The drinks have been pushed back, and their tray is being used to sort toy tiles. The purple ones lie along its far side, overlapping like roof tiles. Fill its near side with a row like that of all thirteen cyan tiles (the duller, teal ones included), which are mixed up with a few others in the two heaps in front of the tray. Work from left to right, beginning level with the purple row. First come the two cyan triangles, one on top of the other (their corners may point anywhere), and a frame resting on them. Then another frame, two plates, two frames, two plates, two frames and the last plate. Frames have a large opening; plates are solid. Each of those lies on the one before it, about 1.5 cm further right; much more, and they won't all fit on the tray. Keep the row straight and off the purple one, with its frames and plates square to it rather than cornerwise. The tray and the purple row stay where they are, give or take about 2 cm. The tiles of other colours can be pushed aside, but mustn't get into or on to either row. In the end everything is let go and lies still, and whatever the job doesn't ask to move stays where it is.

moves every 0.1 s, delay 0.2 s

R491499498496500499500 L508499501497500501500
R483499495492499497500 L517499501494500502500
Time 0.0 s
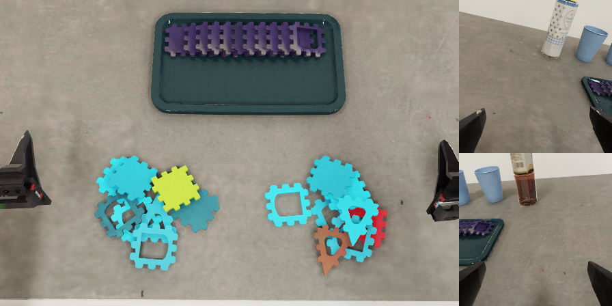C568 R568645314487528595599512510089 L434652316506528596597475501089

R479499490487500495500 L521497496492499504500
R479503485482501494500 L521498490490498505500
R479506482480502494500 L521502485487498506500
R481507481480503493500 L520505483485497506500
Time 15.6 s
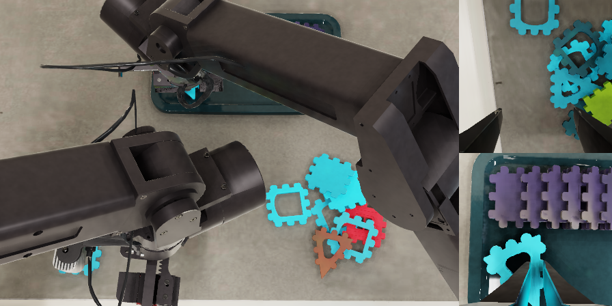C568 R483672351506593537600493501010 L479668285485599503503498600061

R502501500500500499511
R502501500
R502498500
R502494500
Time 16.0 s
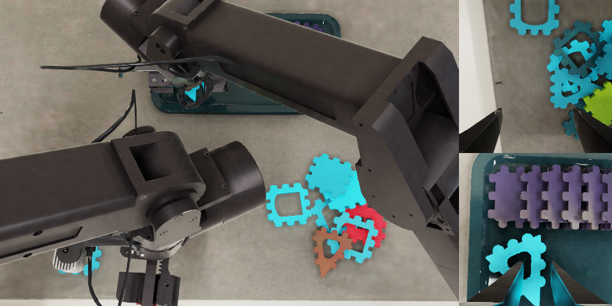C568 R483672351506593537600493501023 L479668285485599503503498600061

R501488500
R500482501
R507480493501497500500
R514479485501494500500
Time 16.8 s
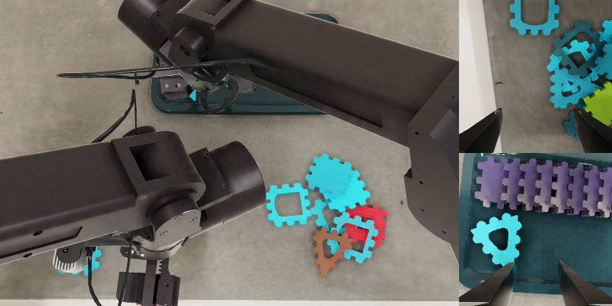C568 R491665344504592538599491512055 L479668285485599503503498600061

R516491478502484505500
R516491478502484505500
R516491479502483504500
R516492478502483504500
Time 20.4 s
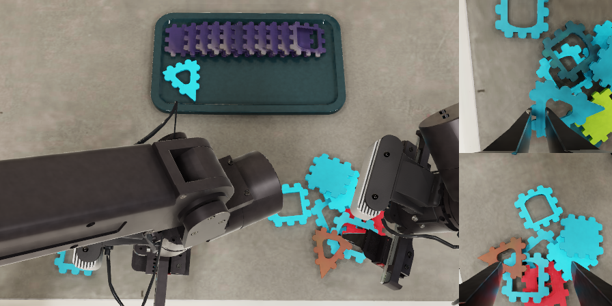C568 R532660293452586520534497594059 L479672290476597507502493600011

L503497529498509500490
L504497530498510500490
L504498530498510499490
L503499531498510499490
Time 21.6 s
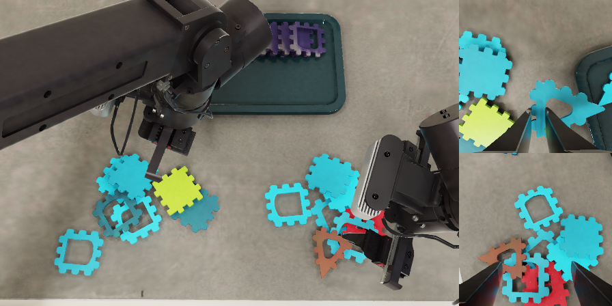C568 R532660293452586520534497594059 L482671323480598507528499596011

L502501510498506499490
L503501509497507499490
L503501507498505498490
L502502507498505498490
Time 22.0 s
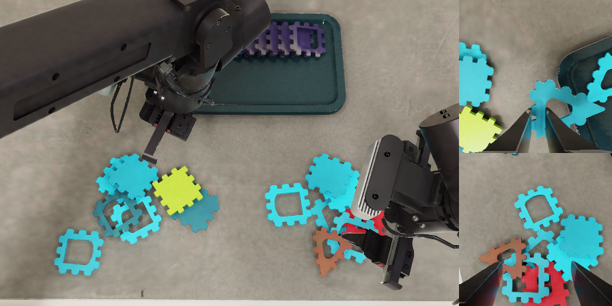C568 R532660293452586520534497594059 L483671328481598506537501593011

L503502507498506498490
L504501506499506499490
L503501506499505499490
L503501507499504499490
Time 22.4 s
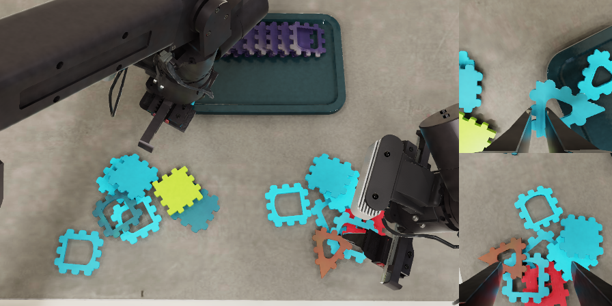C568 R532660293452586520534497594059 L483671330483598505542502591011

L503502507499503499490
L503502506
L502501503
L502501501
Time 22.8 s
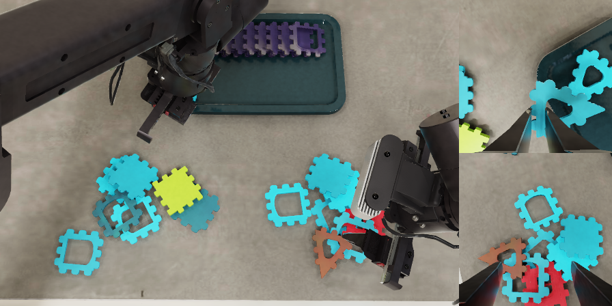C568 R532660293452586520534497594059 L483671332483598506546503589011

L502501500
L502500500
L502500501
L502501501
L502501500
hold
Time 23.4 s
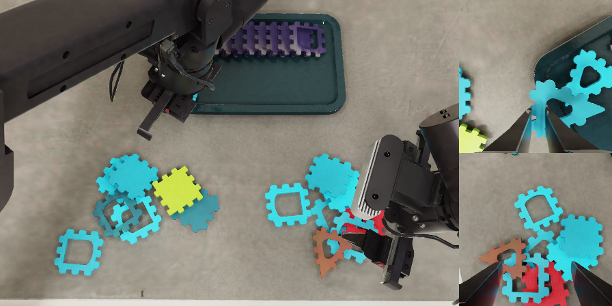C568 R532660293452586520534497594059 L483671333483598505546503589011

L501501503
L501502505
L501502504
L501501502
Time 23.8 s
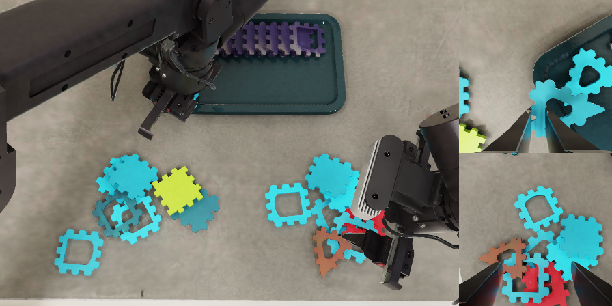C568 R532660293452586520534497594059 L484672333484599505546503589011

hold
hold
R493501503500497497506 L500501510499500498490
R486501506500494494506 L500502519
R480503509500489490500 L498510520499501498490
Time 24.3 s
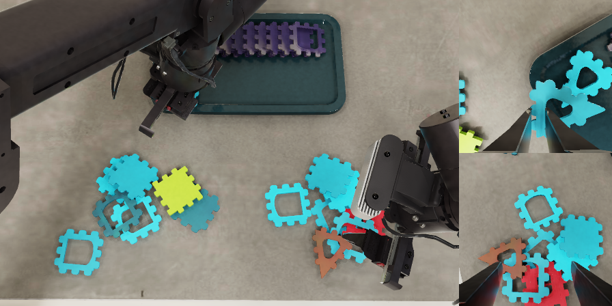C568 R531660293453586519533498594062 L484672335485599505546503589011

R479505511500486487500 L498516515498502498490
R480509510499484485500 L500515509
R481512508499483484500 L502511504
R483517507499482483500 L502507501
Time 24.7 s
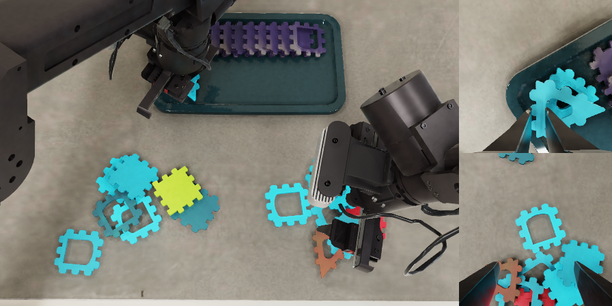C568 R522661296462592511517496598065 L483677341487599503546503589011

R486520506499482484500 L500506499
R493523503499486486500 L500504499
R498523501500489489500 L500502499
R501521500500493493500 L500501499500500500514
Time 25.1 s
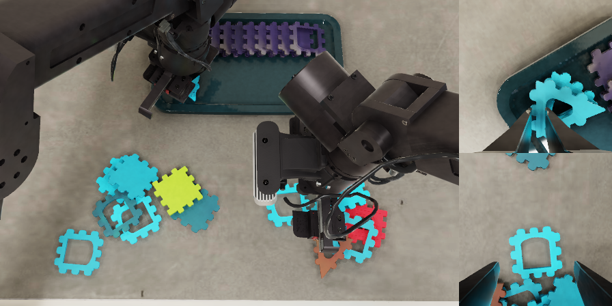C568 R515669298478597503495496600065 L483679342488599503547503588011

R502517500500496497500 L500501499500500500514
R502513500 L500501499500500500511
R503510499
R502506499 L500496499
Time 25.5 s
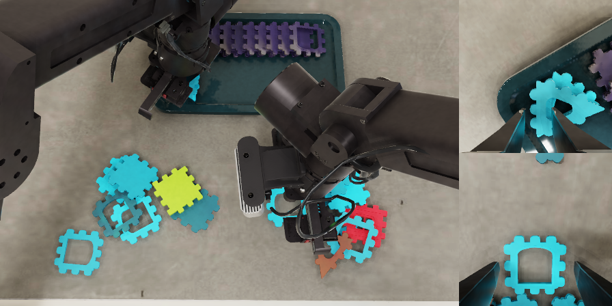C568 R515675298482598502489496599065 L483679342488599503547503588023

R503504499 L501493499
R503504499 L501487500
R503504498 L501482500
R503504498500500498477 L494480492500503500500
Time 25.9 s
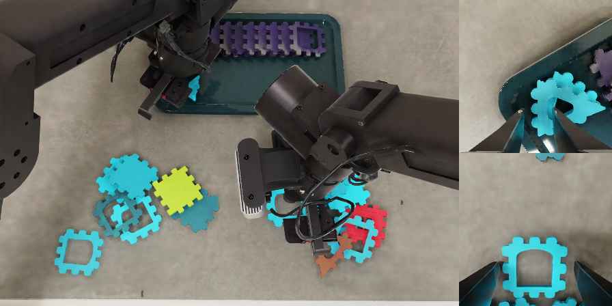C568 R515675298482598502489496599065 L483678342487599503547503588024

R502504499500500498477 L488481483500505500500
R503503499500500498487 L483485476500509501540
R504502500500500498491 L482489475500512501540
R501497501500500498491 L483492475501514500528
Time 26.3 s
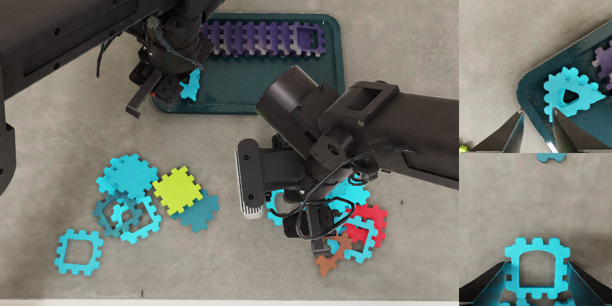C568 R515675298482598502489496599052 L479671336488599504551503586038

R499491501500500498491 L483493476502514500509
R496483504500504499490 L483493476502514500500
R494477507500508499490 L483494477502514500500
R490478512499515500490 L482495477502514500500
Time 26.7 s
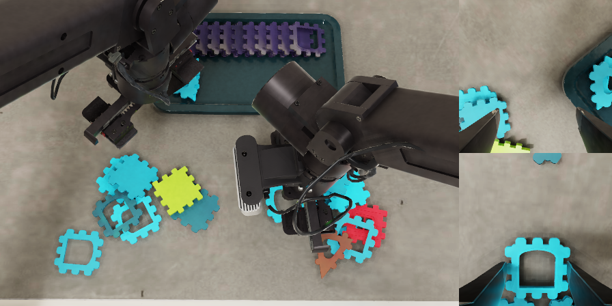C568 R514673298483598502490496599052 L473669326488599505563504577065

R487482516499519500490 L482495476502514500500
R486489518498522500490 L482495476502514500500
R485492520498523499490 L482495476502514500500
R484494520498523499490 L482496476502514500500
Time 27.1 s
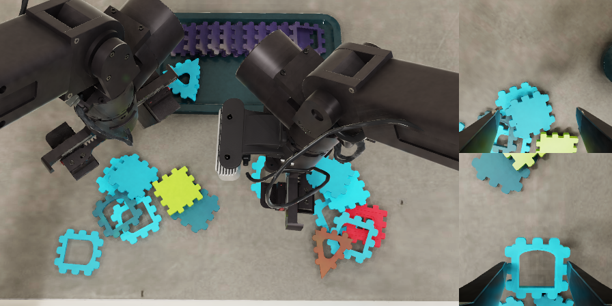C568 R507665306482598506511496599051 L465667314489599508577503563065

R484495521499523500490 L482497476502514500500
R484496521499523500490 L482497476502514500500
R483497522499523500490 L482497476501514500500
R483498522499523500490 L482497475501514500500
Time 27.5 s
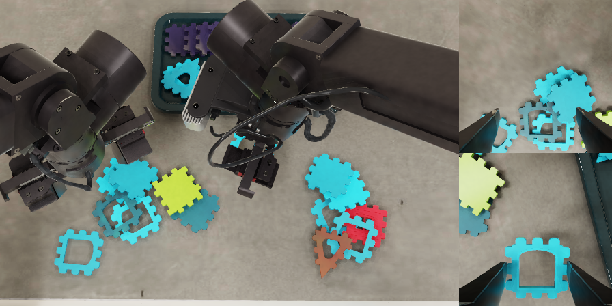C568 R499663316483598509538498592051 L458666304491599511587503549065

R484499521499523500490 L482498474501514500500
R485500520499523500490 L482498474501514500500
R486501519499523499490 L482499474500514500500
R488502517499523499490 L483499476500514500500
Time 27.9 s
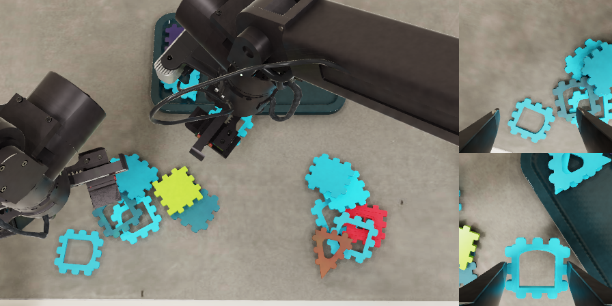C568 R491663326485598513562499579051 L451666293493599514594502533065

R490502514499523500490 L485500478501514500500
R496501508499515499490 L492500488501509500500
R497501507500515499490 L494500490500509500500
R496502508500518499490 L493499490501511499500
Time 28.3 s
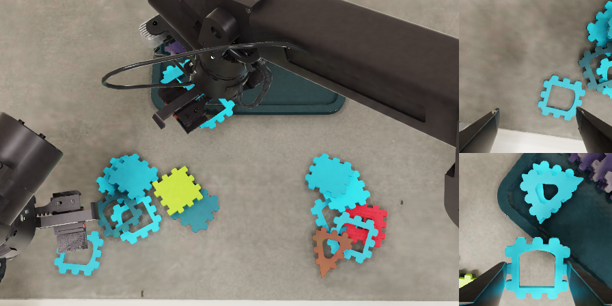C568 R486663333487598515578501563051 L446666286495599515598503519065

R498502506500514499490 L495499492501508499500
R499502505500515499490 L496499494501509500500
R498501506500519499490 L496500494501511500500
R499502505500514499490 L497500495501508499500
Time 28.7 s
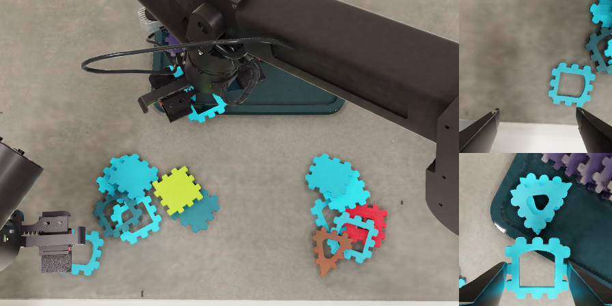C568 R485663336490598516589502546051 L443666282496599516600503507065

R500502504500515499490 L498500495500507499500
R500502505500519499490 L498499495501506499500
R499502506500522499490 L498500495501504499500
R499502505500523499490 L497500495
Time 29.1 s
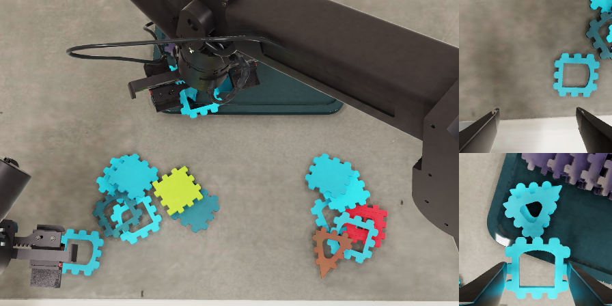C568 R484664339492598518596503527051 L442666280497599516600503497065

R500502505500519499490 L497500495
R500502505500515498490 L497500495
R501502504500509498490 L499500497
R503502502501505498490
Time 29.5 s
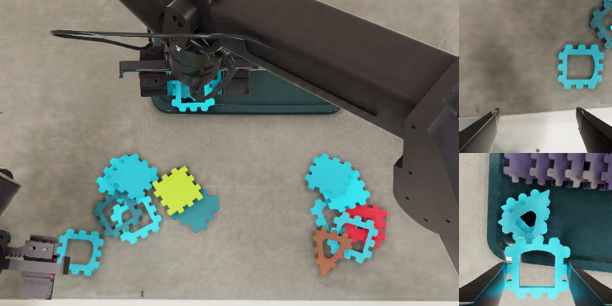C568 R483664342495598518600504504051 L440666278498599516600503496065

R504502501501502498490 L502499501
R503501501 L502499501
R503500501 L502499501
R503500502 L501499501
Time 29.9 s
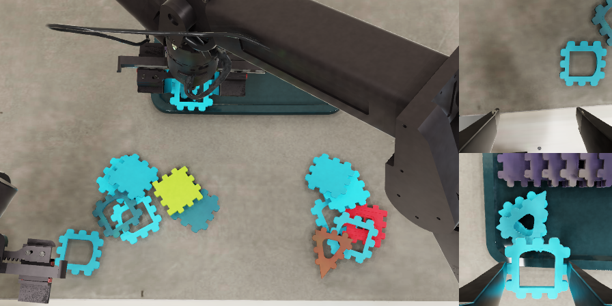C568 R483665342496598517600504501051 L440666277498599516600503496065

R502500501
hold
hold
hold
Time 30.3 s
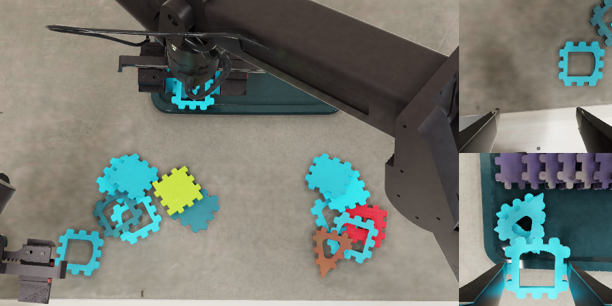C568 R484665343497598519600503500051 L440666277498599516600502496065

hold
R500500510500500502490 L509502504
R499499520501499505490 L518504508
R499508523501499507490 L523508512
R498516521500498508490 L524510515
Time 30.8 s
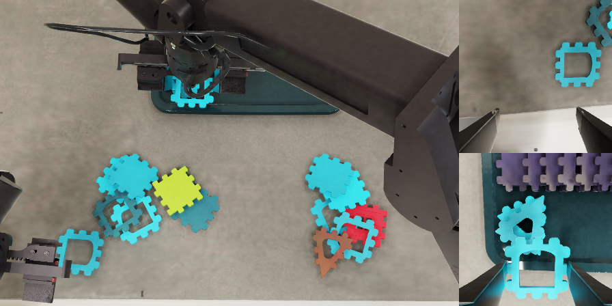C568 R484664346495598519600505500051 L444667278499599515600502494065

R496517511500498506490 L523515515
R496514503500498503490 L521520514502499500500
R495508500 L515523511
R496506500 L511524508
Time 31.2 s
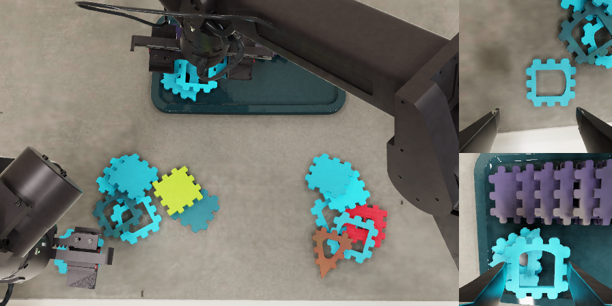C568 R485669351490597520599511499051 L452673283499599515600502494065

R497504499 L505520505
R498504499 L502515504
R498503499499499501515 L500510504
R498503499499499501515 L499507503
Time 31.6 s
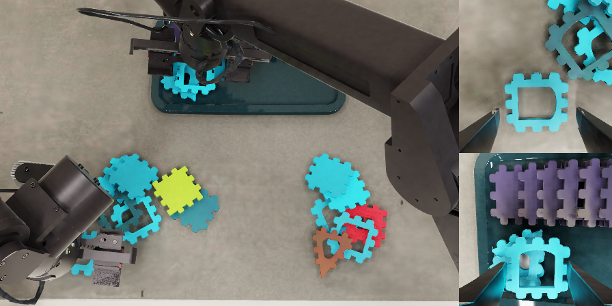C568 R484669351489597521599511500051 L455681284499599515600502494065

R498502499499499501511 L499504502
R498502499 L500503501
R499498500 L500503500
R499495500 L499503500
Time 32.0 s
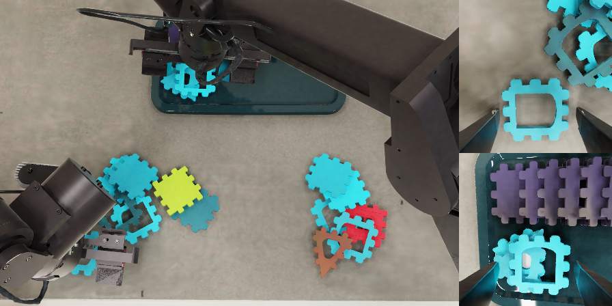C568 R484670351488597520599512500066 L455682285499599517600502494065

R499488500 L499503500500499500477
R500484499 L499502500500500500477
R510485492500496499500 L499502499499500501487
R520488485499493499500 L499502497498500501492
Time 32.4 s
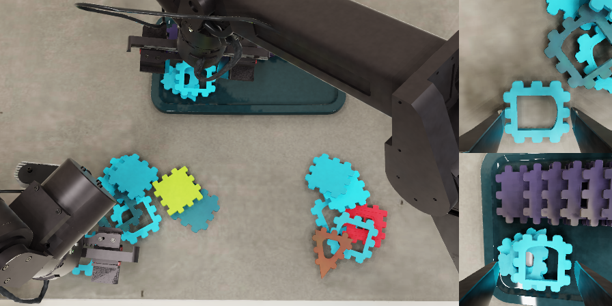C568 R483667351488597520599512500066 L455682285499598518600502494052

R524489482499488499500 L499496497499500500492
R524491484500485499500 L499490497499500501491
R525493483500482499500 L502482503
R524493482499481499500 L506476511
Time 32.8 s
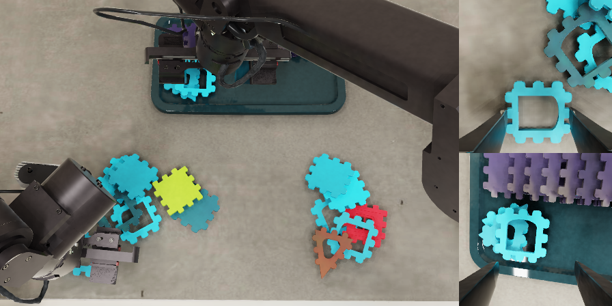C568 R492664344489598516599509513066 L455681284499599516600502494052

R524493482499481499500 L510479517500499502490
R525494482499482499500 L513483520499499503490
R525495481499482499500 L515487524500499503490
R525495481499481499500 L515489525501499503490
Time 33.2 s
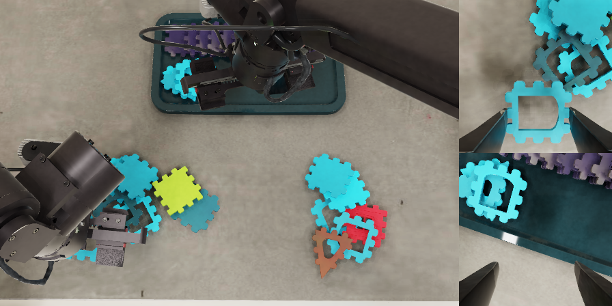C568 R500663337488599511594508532066 L459674289498599516600503495052

R525495481499481499500 L514491526501499503490
R525495480499481499500 L515492527501499503490
R525496479499481499500 L515494527501499504490
R525497479499481499500 L515494526501499504490
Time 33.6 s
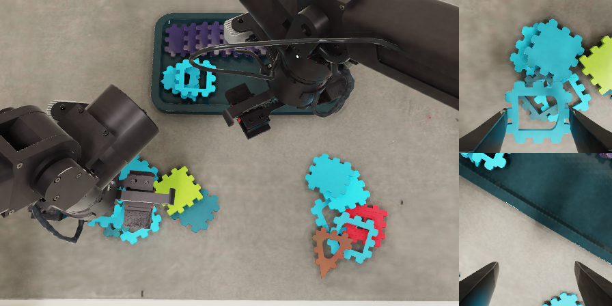C568 R511663328489599507584506555066 L466670300496599515600505497052

R523497481498482499500 L515495526501498504490
R520497483498482499500 L515496527501498504490
R516498486498481499500 L515497527501498504490
R514498487498481499500 L515497527500499503490
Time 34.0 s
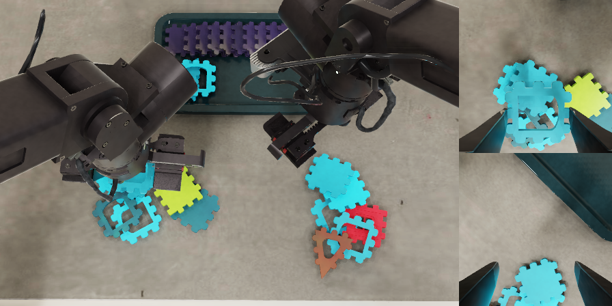C568 R520663320491600502570505572066 L473669310493599516600508497052

R511498489498481499500 L515498526500499503490
R509497490498482499500 L515499526500499504490
R507498492498485500500 L514500525500499504490
R507498493498488500500 L514500525501498504490
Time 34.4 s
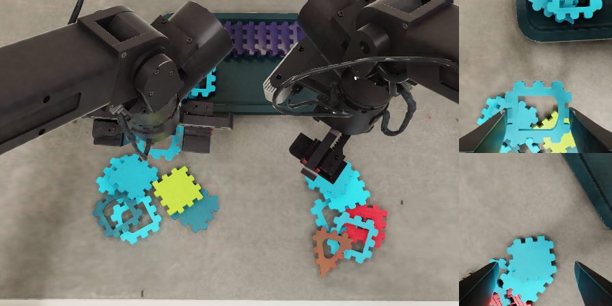C568 R525663315493600498551505586066 L480668320491598515600509499052

R506498493499493501500 L512500522501498504490
R505498493499497501500 L510501520500498505490
R505497493 L507502516500498505490
R505498493 L505502513500498504490
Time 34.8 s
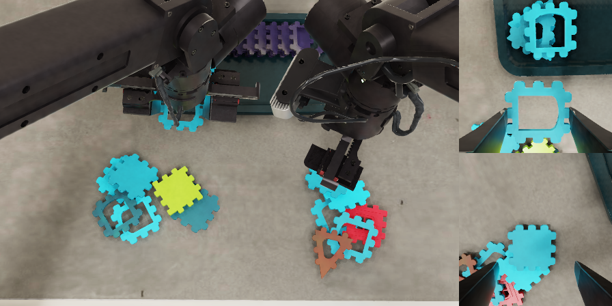C568 R527663312495600496542506590066 L486668330488598516599512500052

R503498496 L503502511500499504490
R500497498 L503502510500499504490
R499497499 L502502508500499504490
R498497498 L501502506500498504490
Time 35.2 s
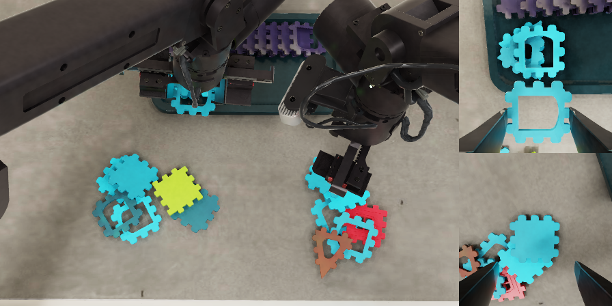C568 R529664311495600496542506590066 L489668334486598515599514501052

R498497498 L501502506500499503490
R498497499 L501503506
R499498498 L501503506
R499499499 L501503506
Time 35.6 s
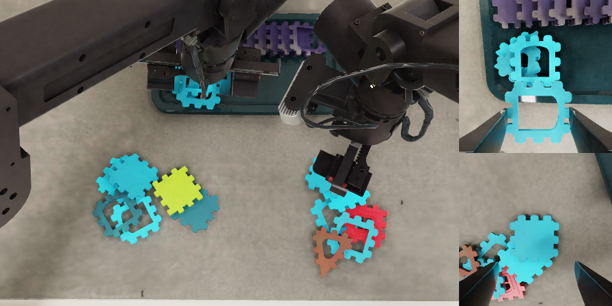C568 R529663311495600496542506590066 L490668336484598515599516502052

L499502504
L498502502
L498502501
L498502501
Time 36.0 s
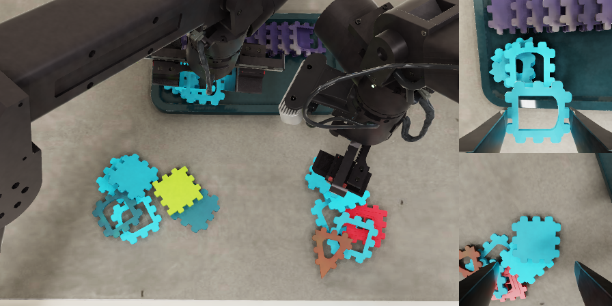C568 R529663311494600496542507590066 L491669337484598515599516502052

L498502501
L498502501
L498501501
hold
hold
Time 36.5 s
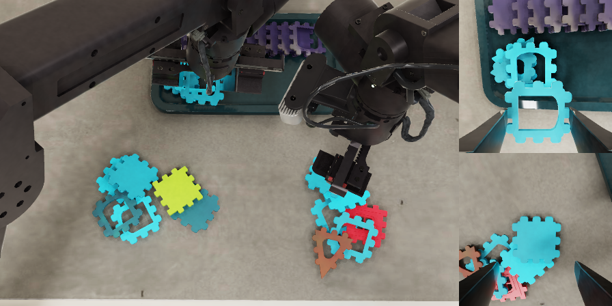C568 R529663311493600496542507590066 L491669338483597515598517502052

hold
hold
L500502510501499497490
L501504520501498493490
L502512522501498490490
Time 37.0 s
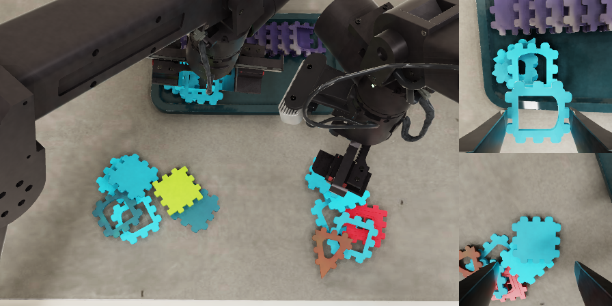C568 R529663311493600496542507590066 L490669338483597515598517502052

L504518519501499490490
L505518509500500493490
L506514502500501496490
R495507501 L504508500
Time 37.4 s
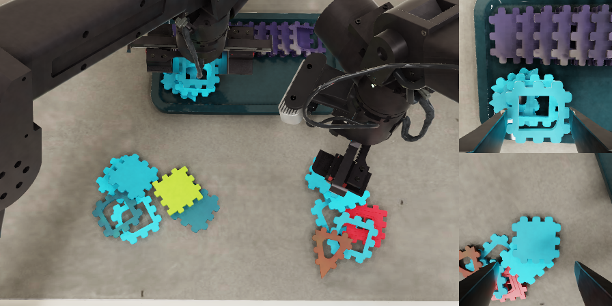C568 R529663311493600496542507590066 L490674346491598516600508506052

R490515502 L504505500
R490522502 L503503499
R494525500 L502503499
R498522499 L503502498499500499515
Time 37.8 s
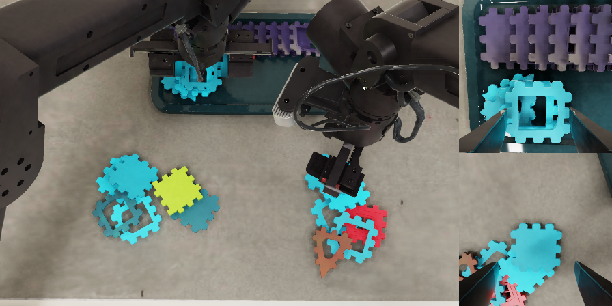C568 R526668311494600495541507591066 L490676346492598517600507506052

R499517499 L503501499500500499515
R499511499 L503501499500500499511
R499508499 L502500499
R499505499 L501497499
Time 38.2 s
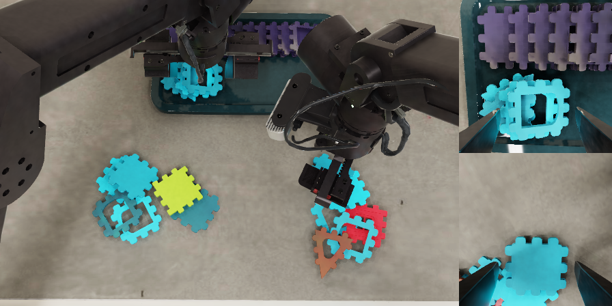C568 R526674311494600495541507591066 L491677346492598517600507505065

R500503499 L501493499
R500502499 L501487499
R500502499 L501481500
R500502499500500500476 L494482491500502499500
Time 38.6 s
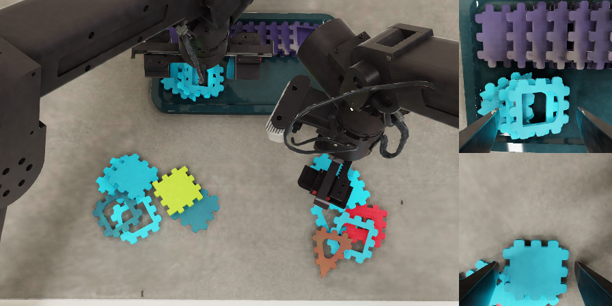C568 R526675311493600496542507591066 L491676346492598516600507505066

R500502499500500500476 L488485481499504499500
R500501498499500500486 L485489475499507499500
R500501498499500500491 L484492474500509499500
R500495498499500500491 L484494475500510499500
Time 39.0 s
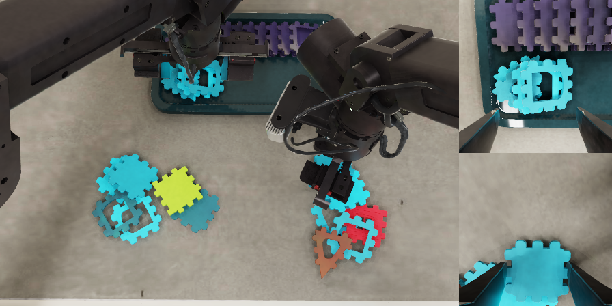C568 R526675311493600496542506591051 L488670341494599516600506502066

R500489498499501500491 L485495475500510499500
R495481503500504500490 L485495475500510499500
R489474509502508500490 L485495475500510499500
R483476513503513501490 L485496475500511498500
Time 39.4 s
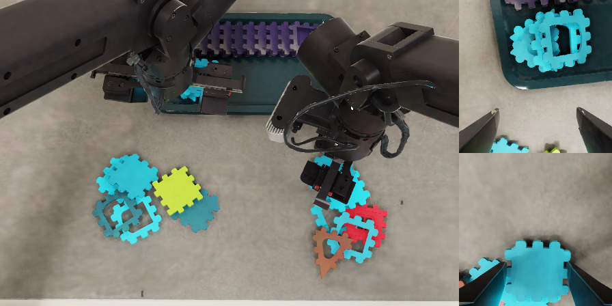C568 R526673311494600495542508590051 L482669330496599515599506490066

R480481516503518500490 L485497474500511498500
R478487518503520500490 L485497475500511499500
R478490520503521500490 L485498475501510499500
R478491521504521500490 L487498478500510499500
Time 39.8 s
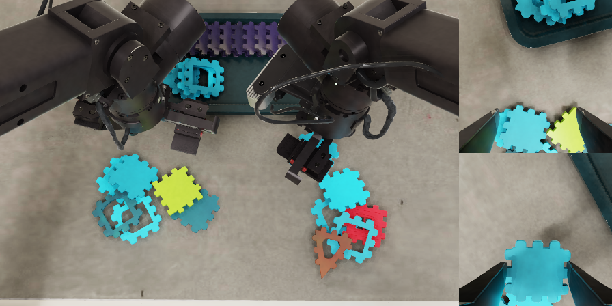C568 R517665317491600499559506581051 L475668318499599514597504475066

R477492521504521500490 L488498480500510498500
R476494521504521500490 L491499483500511498500
R477495522504522500490 L492499486500511499500
R478496522504522499490 L494499490500511499500
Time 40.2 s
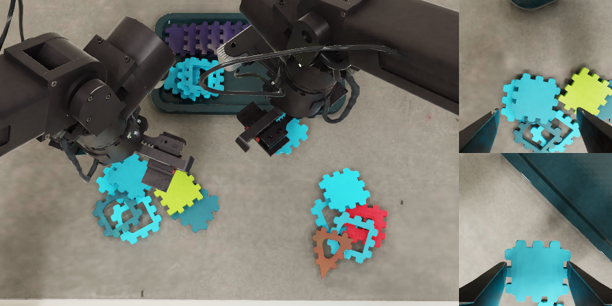C568 R507663326490599505577505564051 L470668309502599513593503463066

R478496522504522499490 L495499491500510498500
R480498520504521499490 L496499492499508498500
R484498518504521500490 L497499494500507499500
R488499515504521500490 L497500494500504499500
